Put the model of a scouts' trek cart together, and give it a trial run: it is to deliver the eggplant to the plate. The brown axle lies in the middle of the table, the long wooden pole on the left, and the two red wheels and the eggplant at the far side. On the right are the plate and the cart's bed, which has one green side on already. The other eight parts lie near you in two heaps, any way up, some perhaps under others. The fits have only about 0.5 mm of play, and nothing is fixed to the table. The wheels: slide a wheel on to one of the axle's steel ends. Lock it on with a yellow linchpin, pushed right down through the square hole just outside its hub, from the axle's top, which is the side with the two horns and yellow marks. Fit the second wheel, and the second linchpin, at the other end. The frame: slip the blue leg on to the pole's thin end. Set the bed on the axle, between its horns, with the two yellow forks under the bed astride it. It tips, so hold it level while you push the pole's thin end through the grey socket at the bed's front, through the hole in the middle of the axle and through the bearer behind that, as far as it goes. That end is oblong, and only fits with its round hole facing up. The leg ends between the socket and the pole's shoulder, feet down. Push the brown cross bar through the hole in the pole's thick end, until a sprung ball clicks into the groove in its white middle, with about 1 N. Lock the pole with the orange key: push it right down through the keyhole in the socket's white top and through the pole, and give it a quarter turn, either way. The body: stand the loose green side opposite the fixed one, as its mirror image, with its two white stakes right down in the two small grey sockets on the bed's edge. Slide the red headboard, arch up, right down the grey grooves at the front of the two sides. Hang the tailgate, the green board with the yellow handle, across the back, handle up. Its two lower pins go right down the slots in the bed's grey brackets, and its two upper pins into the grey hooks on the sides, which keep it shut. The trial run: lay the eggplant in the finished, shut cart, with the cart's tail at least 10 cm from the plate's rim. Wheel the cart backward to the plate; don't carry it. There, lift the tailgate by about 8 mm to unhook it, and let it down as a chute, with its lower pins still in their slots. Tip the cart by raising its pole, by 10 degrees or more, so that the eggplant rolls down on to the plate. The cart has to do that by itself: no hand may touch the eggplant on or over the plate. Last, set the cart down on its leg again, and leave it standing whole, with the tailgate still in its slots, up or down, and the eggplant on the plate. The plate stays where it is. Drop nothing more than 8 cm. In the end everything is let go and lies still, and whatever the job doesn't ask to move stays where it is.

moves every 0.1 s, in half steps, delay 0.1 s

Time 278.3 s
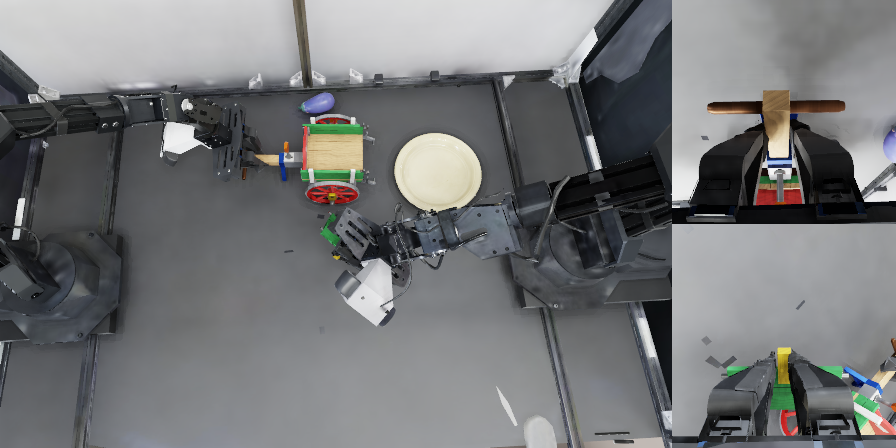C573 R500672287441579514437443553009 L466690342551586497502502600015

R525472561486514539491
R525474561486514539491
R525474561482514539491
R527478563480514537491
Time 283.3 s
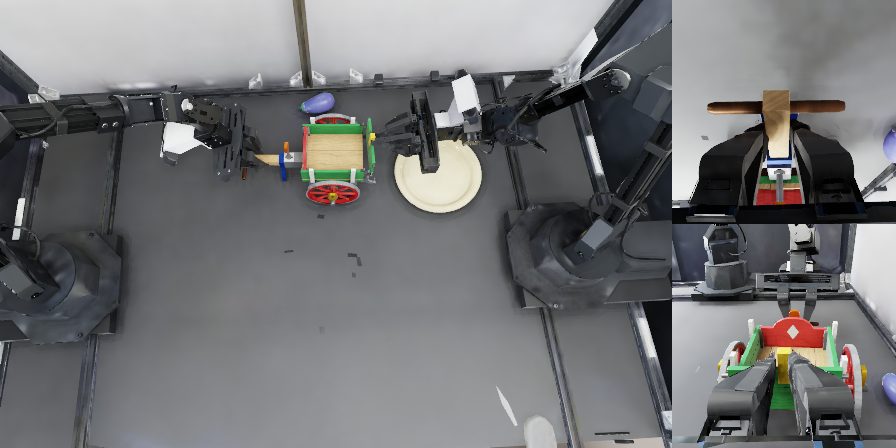C573 R518664342400506497498506600009 L466690342551586497502502600015

R500500494498512498491
R496502498500508500491
R494504502
R494506504500504500491
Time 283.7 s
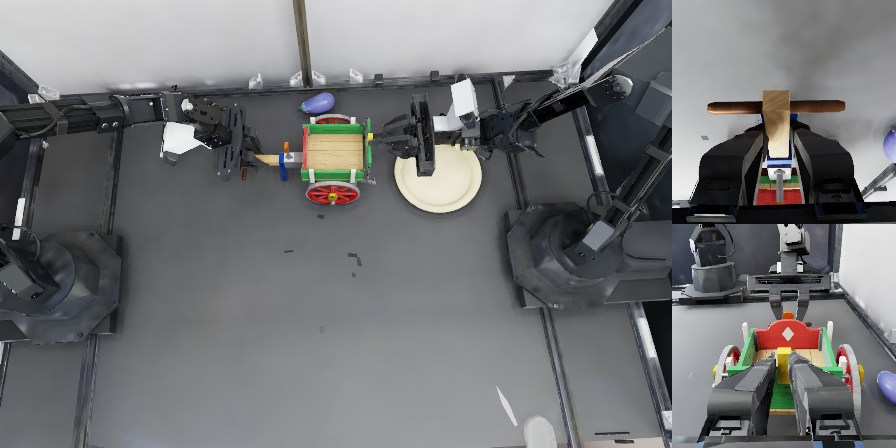C573 R517664342400506503503506600009 L466690342551586497502502600015

R496506502
R498504502
hold
hold
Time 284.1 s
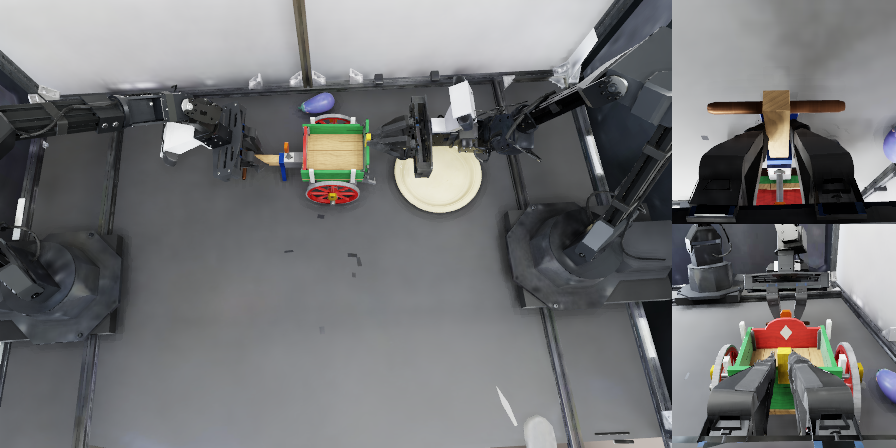C573 R516664343400506504505507600009 L466690342551586497502502600015

hold
R502502502
R502504502500498500491
R502504502
R502504504
R502504504
R504506504
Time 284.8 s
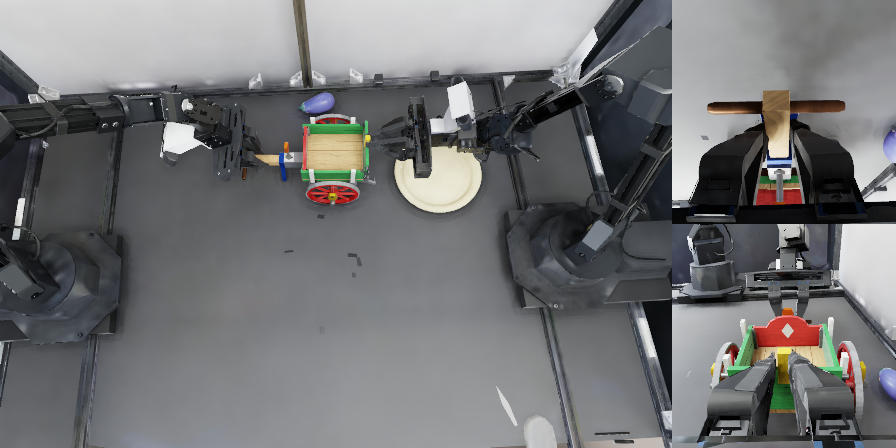C573 R516665342400506503503507600009 L466690342551586497502502600015

R502508504
R500512502502500496491
R500500500500500500491
R500500500
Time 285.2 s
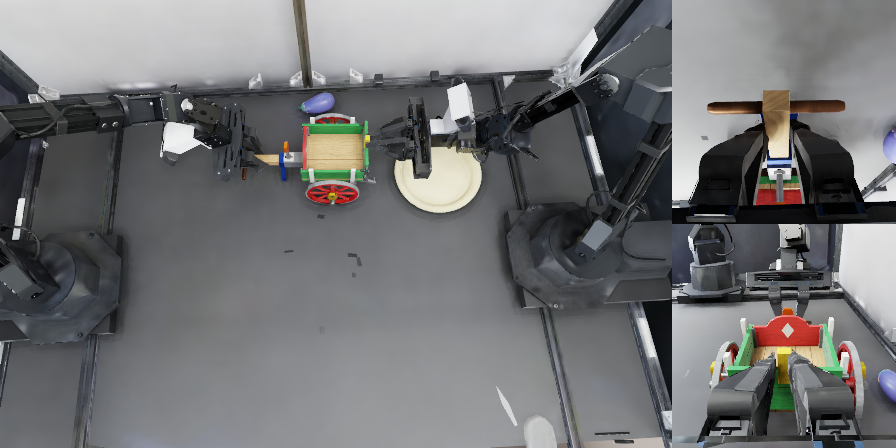C573 R516666342400505503503505600009 L466690342551586497502502600015

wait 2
R500488500502500502491
R500474500506500504491
R500476500506500504491
R500480500
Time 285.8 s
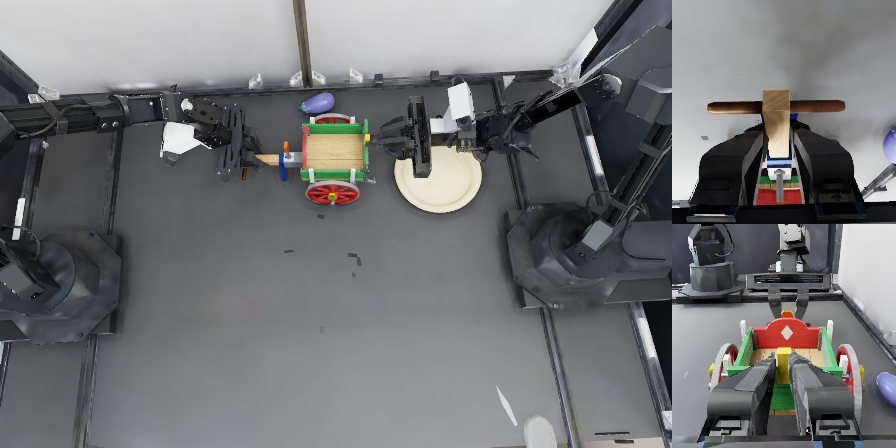C573 R516664342400504503503504600009 L466690342551586497502502600015

R502496502498500498491
R502502502496500496491
R504508504492500494491
R502504502494500496491
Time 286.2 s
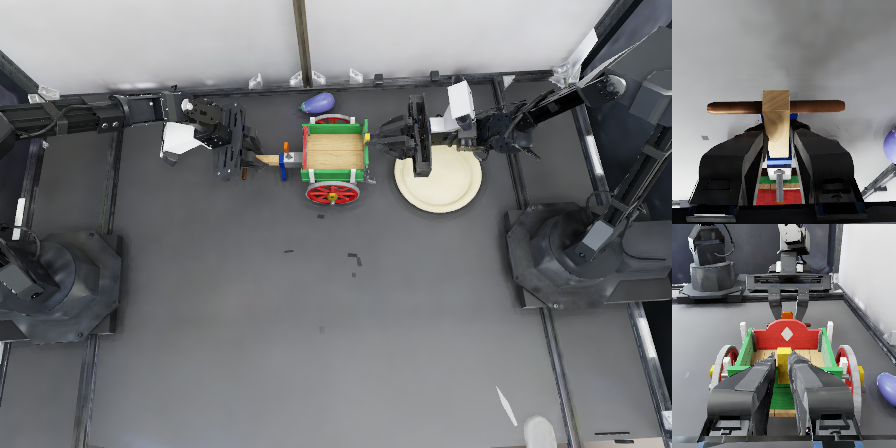C573 R516665342400506503503506600009 L466690342551586497502502600015

R502500504
R502496504
R502496504
R502494504
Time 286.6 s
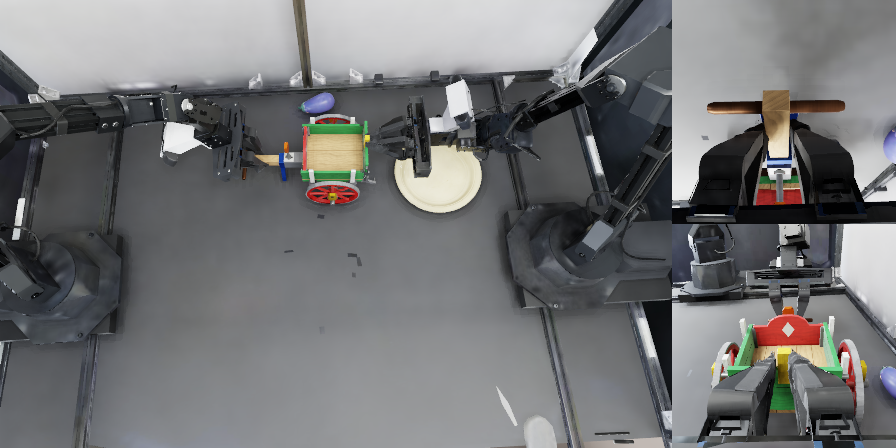C573 R516665342400507502503508600009 L466690342551586497502502600015

R502496504
R502496502
R502496504
R502498504
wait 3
R500502500
R500502500
R500504500
R500504500
R502508502
R500510500
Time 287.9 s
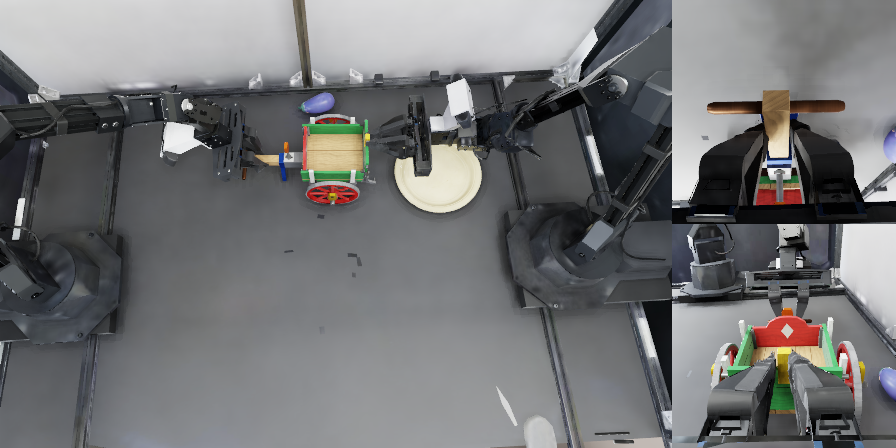C573 R516665343400507502503508600009 L466690342551586497502502600015

R502514500502500502491
R502516500
R500516498
R498516498504502498491
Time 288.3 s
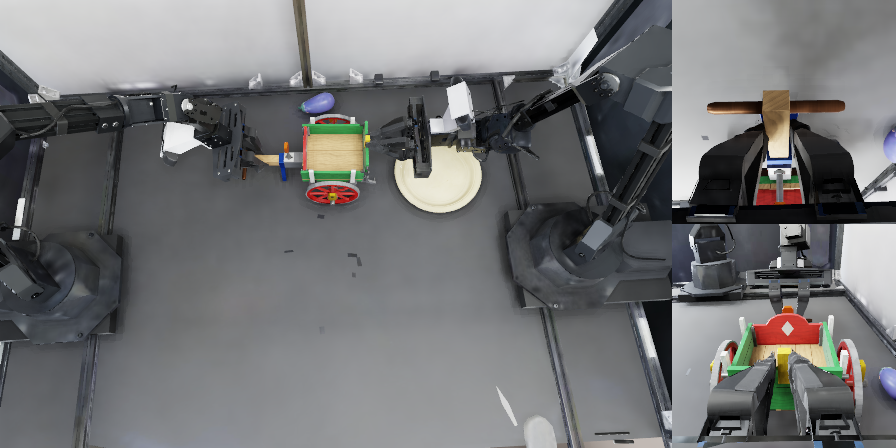C573 R516666343400506502503506600009 L466690342551586497502502600015

R498520496502502496491
R496524496500500494491
R498524496498500494491
R498516496
